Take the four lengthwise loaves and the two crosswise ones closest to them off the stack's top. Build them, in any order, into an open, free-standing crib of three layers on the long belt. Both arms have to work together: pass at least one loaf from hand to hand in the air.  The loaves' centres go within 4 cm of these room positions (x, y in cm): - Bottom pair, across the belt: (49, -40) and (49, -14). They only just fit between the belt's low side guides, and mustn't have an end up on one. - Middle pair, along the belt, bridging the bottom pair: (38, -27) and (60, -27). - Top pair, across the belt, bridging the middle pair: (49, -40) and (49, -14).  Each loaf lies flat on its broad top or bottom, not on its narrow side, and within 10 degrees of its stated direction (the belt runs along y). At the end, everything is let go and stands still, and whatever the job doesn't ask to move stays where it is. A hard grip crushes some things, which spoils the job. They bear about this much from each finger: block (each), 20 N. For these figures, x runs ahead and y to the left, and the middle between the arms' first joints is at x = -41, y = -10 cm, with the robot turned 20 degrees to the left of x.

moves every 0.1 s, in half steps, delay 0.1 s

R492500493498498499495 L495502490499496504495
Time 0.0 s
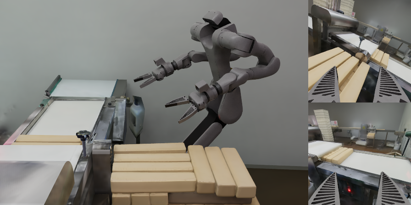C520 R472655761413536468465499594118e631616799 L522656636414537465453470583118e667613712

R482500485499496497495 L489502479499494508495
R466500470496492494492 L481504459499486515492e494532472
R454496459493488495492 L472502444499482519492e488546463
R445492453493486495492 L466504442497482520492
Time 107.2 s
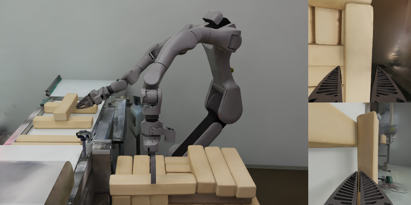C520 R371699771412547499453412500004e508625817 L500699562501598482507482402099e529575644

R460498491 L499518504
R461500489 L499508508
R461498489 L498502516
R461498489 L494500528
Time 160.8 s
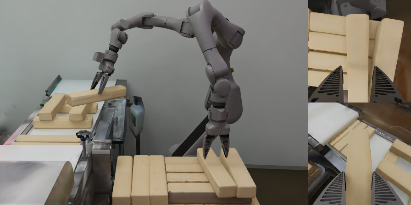C520 R416653715462587469437500578077e487574811 L570692595500600499599500514089e542540637

R472506545503510499500e505514510
R471508549500510500500e506518513
R466514560501512498500
R474514550503510499500
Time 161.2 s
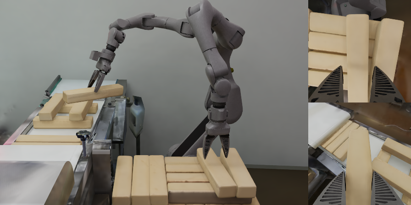C520 R409653724459587472443500582077e488576813 L570692595500600499599500514089e542540637

R476508546502510501500
R471510560502512501500
R474510552502510501500
R476514553501510498500
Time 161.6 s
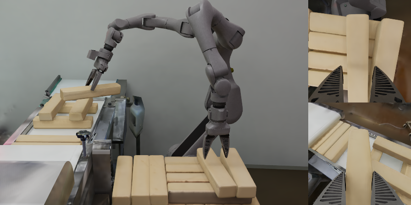C520 R403653734457587475450500586077e490576816 L570692595500600499599500514089e542540637

R472516562501512498500
R479516554503510499500
R483516551501510498500e506518511
R477516562501512498500e508520512
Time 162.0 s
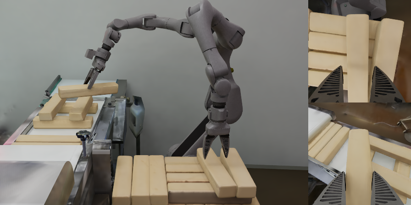C520 R398654743455586478456500590077e491577818 L570692595500600499599500514089e542540637

R482520557503510499500
R484518554503510499500
R475512561502512501500
R479510550502510501500
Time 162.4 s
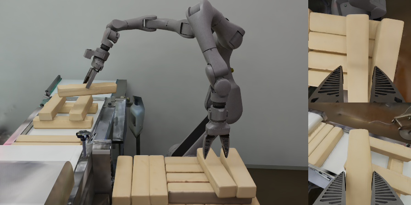C520 R393656754453587482463500593077e492580820 L570692595500600499599500514089e542540637

R479512550500510500500
R475514561500512500500
R480512552500510500500
R481514549501510498500
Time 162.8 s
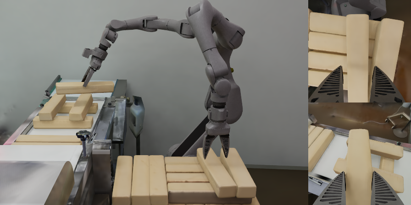C520 R388656764451586485470500595077e493580822 L570692595500600499599500514089e542540637

R475516561501512498500
R483516551503510499500
R486516548503510499500
R478518562501512498500
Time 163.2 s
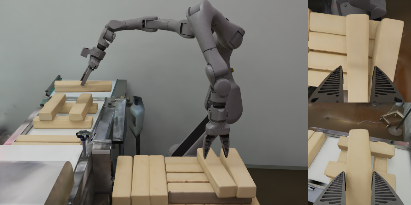C520 R383657773450586488477500597077e494581822 L570692595500600499599500514089e542540637

R481514550500510500500e501516498
R483516551503510499500e500518496
R482524564503512497500
R487520551503508499500
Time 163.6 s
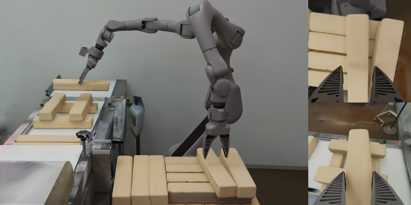C520 R378658784449586492485500599077e494583822 L570692595500600499599500514089e542540637

R484512543500508500500
R476512557500512500500
R480510548501510498500
R477520538500508500500
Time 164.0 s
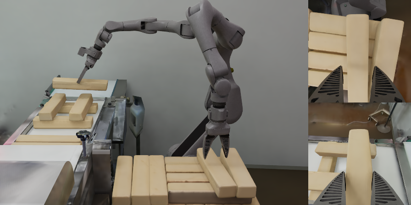C520 R374660794448585496493500600077e493584821 L570692595500600499599500514089e542540637

R470530546501508503500
R476526540501508503500
R478528519500504504500
R473534509502502507500
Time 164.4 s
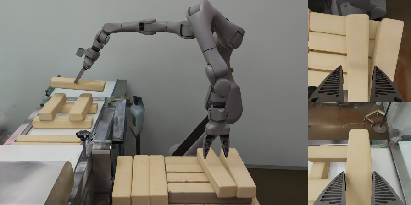C520 R368663801446584498498501600077e491585818 L570692595500600499599500514089e542540637

R485530507
R490526503501500503500
R484526502500498504500
R490524505
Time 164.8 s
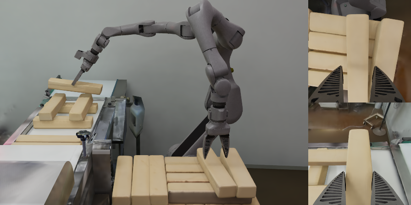C520 R363666802442582499499501600077e491588817 L570692595500600499599500514089e542540637

R495524502
R496524500502500501500
R495524502e502520494
R497520503502500501500
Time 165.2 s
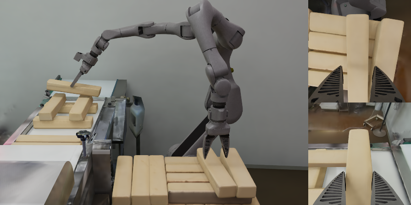C520 R361669802441581499499501600077e491590816 L570692595500600499599500514089e542540637

R504524501
R504520501
R503516499
R502516501
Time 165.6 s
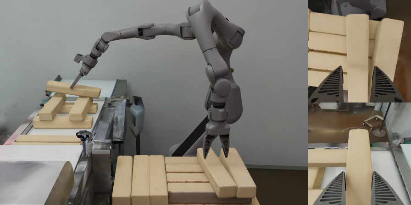C520 R361672802441580499499500600077e491592815 L570692595500600499599500514089e542540637

R502516501
R502514501
R504510501502498501522
R504508501502498501522
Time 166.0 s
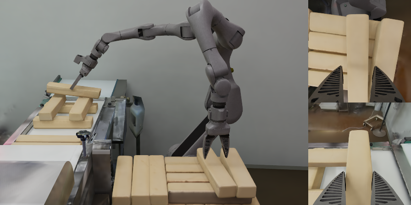C520 R360673802440580499499501600081e491592815 L570692595500600499599500514089e542540637

R506510507501500498514
R505510508
R506510502
R506510500
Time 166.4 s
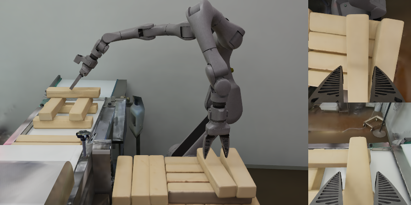C520 R360673802440580499499501600097e491592815 L570692595500600499599500514089e542540637

R506508502
R504506501
hold
hold
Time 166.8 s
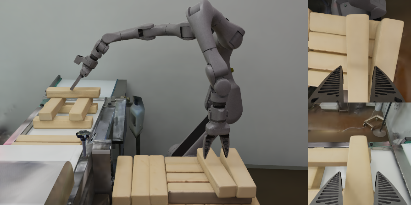C520 R361674802440580499499501600097e491592815 L570692595500600499599500514089e542541637

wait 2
R504490500 L498508493500498500500
R511480500 L499514487
R520454497 L497526490
R528432494 L500534496502498501500
R526432495 L501534496
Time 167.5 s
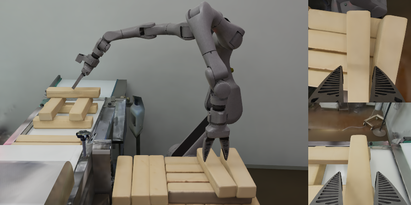C520 R365670802441581499498500600097e493591819 L570695594500600500599500515089e542543635

R529446479500496500500 L500522496
R537456459500492500500 L499510497
R537460452500492500500 L497504497
R536472450500492500500 L497510497
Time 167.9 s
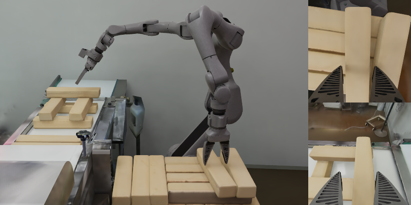C520 R372661796442581498494499600097e497587826 L571699594501600500599499515089e542547633

R535480441498490499500 L497514497
R534484438498490499500 L499516497
R532484439500490500500e505510504 L497512497497498501495
R532486439500490500500e503512503 L498508495497498501495
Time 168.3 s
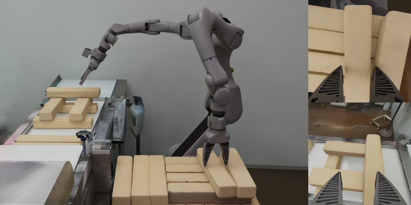C520 R379658784443582493487499599097e499587828 L570701593500600500599499516087e541548633

R545508442500490496500 L501504498500500500492
R542498439499490497500 L498502499500500500492
R536490439500490500500 L498502499500500500492
R534488438500490500500 L499502502500500500492
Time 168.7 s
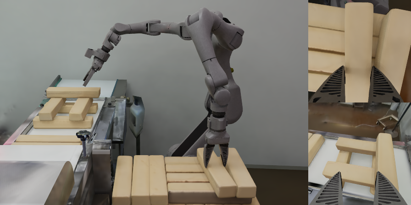C520 R388658772445583489480499598097e499588828 L570702593500600500599500516076e541549632

R535488436498490499500 L500502500500500500492
R533486436498490499500 L500500500500500500495
R533486436498490499500 L500500500500500500495
R534484434500490500500 L500500500500500500506
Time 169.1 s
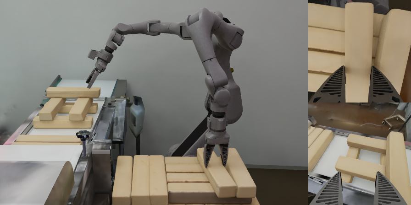C520 R396658760448584486472499596097e498588828 L570702593500600500599500516075e541549632

R535484436500490500500
R536486434498490499500 L497494501
R538488435498490499500 L497486501
R537488437500490500500 L496482500
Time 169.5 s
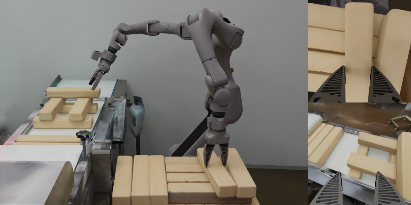C520 R404657748450585482465499594097e497588826 L570701593500600500599500516075e541548633

R537488437500488500500 L490478498
R539490436498488499500 L485476499
R541492438498488499500 L482474497
R542494439500488500500 L488484498
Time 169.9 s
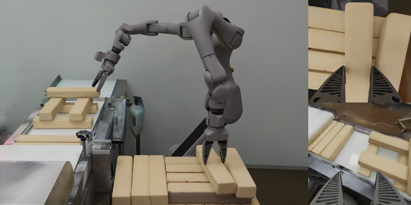C520 R412656736452585478458500591097e495588823 L568697593501600500599499516075e541546634

R543494437500488500500 L494492498e493502506
R542496439500490500500
R544496442500490500500
R547496439501488498500e486478482
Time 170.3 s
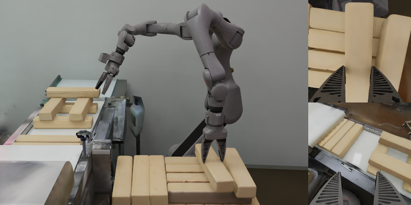C520 R421656724455585475450499587097e492587819 L567696593501600500599499516075e540545636

R546496441501486498500e486472482
R536478434497486503500
R542486435497488501500
R546496441500488500500
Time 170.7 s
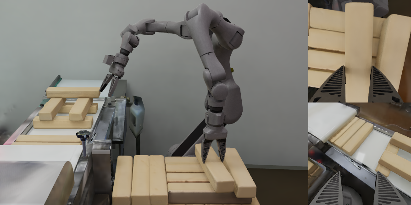C520 R430656713458586471442499582097e490585815 L567696593501600500599500516075e540545636

R546498441500488500500
R548498441501488498500e485470471
R547500443501488498500e484464470
R538478433497486503500
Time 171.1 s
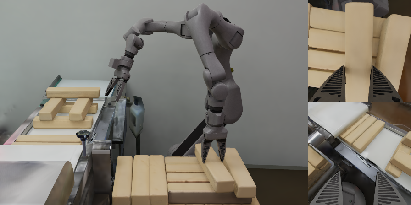C520 R440659703462587469436499577097e487583809 L567696593500600500599500516075e540545636

R546488436497486501500
R549496439501488498500
R549498439501488498500e486466458
R544496442500488500500e488460459
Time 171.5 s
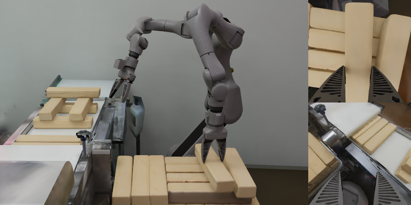C520 R450658691466587466429500570097e484580802 L567696593500600500599500516075e540545636

R535482443497488501500
R524488460497492501500
R522496470500494500500
R521496472e496464477
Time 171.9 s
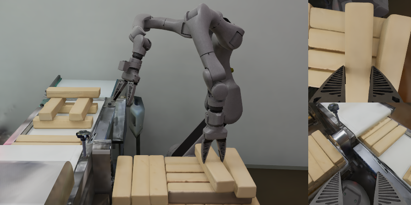C520 R456658682468587463424499565097e482575795 L567696593500600500599500516075e540545636

R519496473498496499500e497456480
R511482472497496501500
R508488479499496502500
R508494486
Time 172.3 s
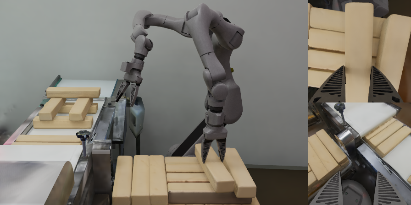C520 R460658678470588462422500562097e482570792 L567696593500600500599500516075e540545636

R507496488e502470490
R504494489498498499500e502464490
R502484484
R499490491
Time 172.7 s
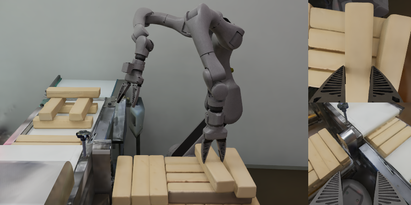C520 R462658676471588462421500561097e482566790 L567696593500600500599500516075e540545636

R503496493
R505496491e502476490
R502496494e503476493
R499488491
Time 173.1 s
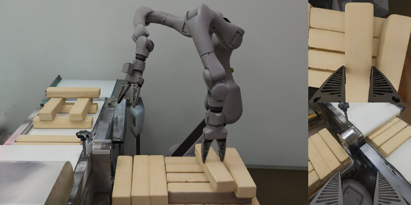C520 R463658675471588462421500561097e482564789 L567696593500600500599500516075e540545636

R500494496
R501496498
R501496498
R501496498
hold
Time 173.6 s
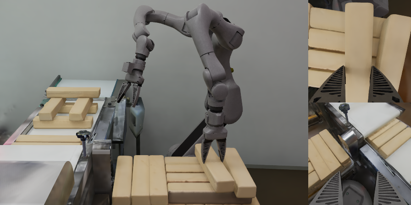C520 R462658675471587461421500561097e482563788 L567696593500600500599500516075e540545636

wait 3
L491500501
L483498504
L467498507500504500500
Re503480497 L457496507500506500500
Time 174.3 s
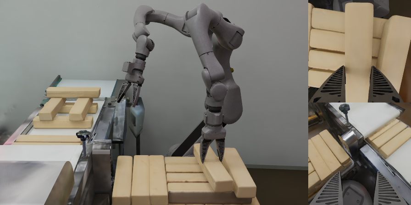C520 R463657674471587461421500561097e482562788 L565696594500600500599500516075e540545637

Re504476495 L442494512500508500500
R498492495 L432494517500510500500
L446494512500508500500
L449496515500508500500
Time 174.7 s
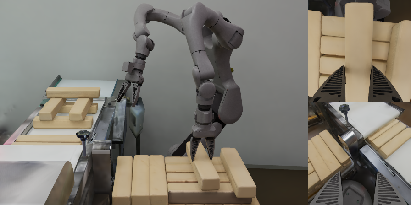C520 R462657674470587461421500561097e483560788 L554695597500600500599500511075e537544643

L441498525500510500500
L451498522499510502500e479506537
Re504480495 L454500521498510499500e478508541
Re504480495 L447502531499512497500
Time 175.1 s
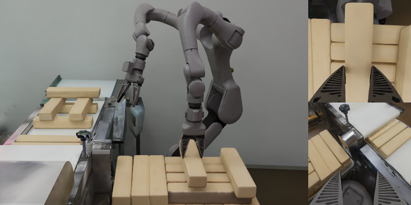C520 R463658675471588461421500561097e483559788 L544694601500600500600500505075e534543649

R498494495 L455502528500510500500
L457500524500510500500
L444500530500512500500
L452500525500510500500
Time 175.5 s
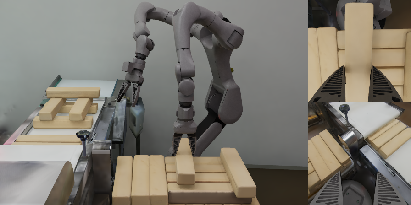C520 R462657674470587461421500561097e483557787 L534695607500600500600500498075e531544656

L454500525498510499500
L443502532500512500500
Re503484497 L451500522499510502500
Re503484497 L455500523498510499500
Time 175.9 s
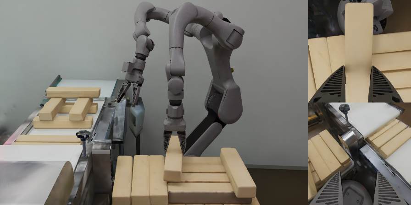C520 R462658675471587461421500561097e483557787 L524695613500600500600500491075e529544662

R499494497 L447502533498512499500e500494517
L452502525500510500500e502492505
L451498516499508502500
L441500525497510501500
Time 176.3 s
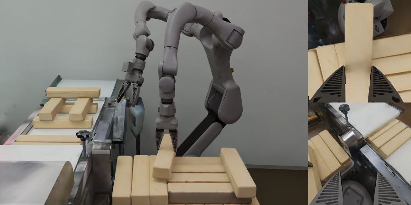C520 R462657674470587461421500561097e483556787 L514696619500600500599500484075e529544665

L453502523498508499500
L455502522498510499500
L446502531500512500500
L453502529500510500500
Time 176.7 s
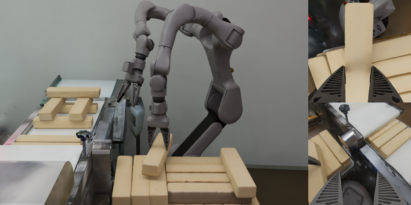C520 R462657674471587461421500561097e484555787 L504696625500600500598500478075e528545668

L462504522500508500500
L460504526500508500500
L466514521500506500500
L479526511
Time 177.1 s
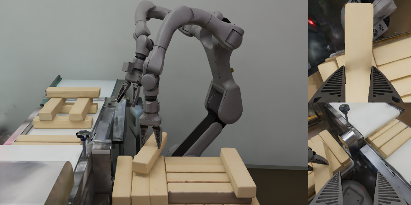C520 R462657674471587461421500561097e484555787 L496697630500600500596500473075e527547671

L492528503
L497526501
Re503490497 L500518500
Re503488497 L498510499
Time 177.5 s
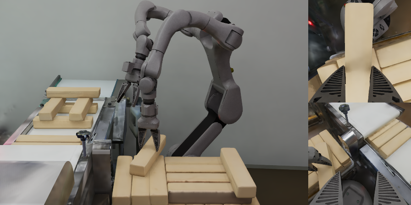C520 R462657675471587461421500561097e484555787 L494701631500600500596500472075e526551671

R501498496499498502500 L496504499499502502523
R503504497 L496502499499502502523
R521516478500492500500 L501500498500500500514
R539530459502488501500 L501496496
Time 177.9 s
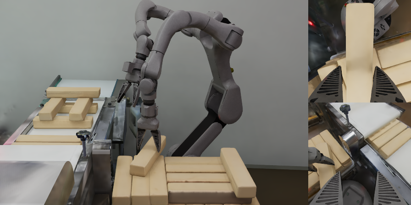C520 R463658673471587461420500560097e484554786 L494702631499600500596501471095e525551671

R532524465500490500500 L501496496
R534522466500490500500 L499474497
R540526457500488500500 L501452498500502500500
R546530453500486500500 L499444497
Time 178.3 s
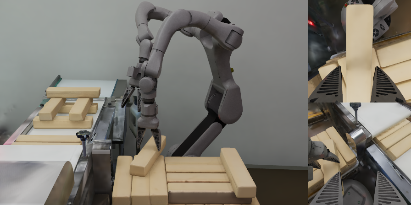C520 R470663667474588459416500554097e483557779 L494699631500600500596500471096e526549671

R546530453500486500500e498534461 L501442485498508499495
R546530451500486500500e498538461 L504438474498514499495
R545538460501486498500 L502444460500522500495
R546536458500486500500 L499450452502526501500
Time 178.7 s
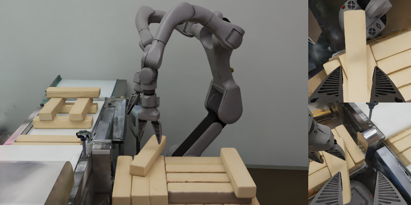C520 R479668657478587457411500546097e483563771 L495687627501600499593499464090e529543671

R549532456500486500500 L501460447502528501500
R550532453500486500500 L502464445501528503500
R548530452500486500500 L504466444501528503500
R550532453500486500500 L504466444502530501500
